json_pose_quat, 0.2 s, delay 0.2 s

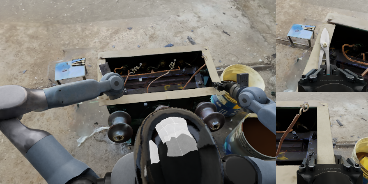R 492 -438 655, 71 1 -70, 0 -100 -1, 45. L 560 164 670, 60 14 -79, 26 -96 2, 13. Camera -36 66 1545, 50 -6 -86, -11 -99 0
{"right": {"position": [0.492, -0.438, 0.655], "rotation": [0.003, -0.922, 0.000, -0.387], "gripper": 0.045}, "left": {"position": [0.560, 0.164, 0.670], "rotation": [0.031, -0.937, -0.129, -0.322], "gripper": 0.013}}

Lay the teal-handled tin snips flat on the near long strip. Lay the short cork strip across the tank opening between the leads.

{"right": {"position": [0.490, -0.437, 0.695], "rotation": [0.004, -0.922, 0.000, -0.387], "gripper": 0.000}, "left": {"position": [0.557, 0.164, 0.698], "rotation": [0.032, -0.938, -0.129, -0.321], "gripper": 0.000}}
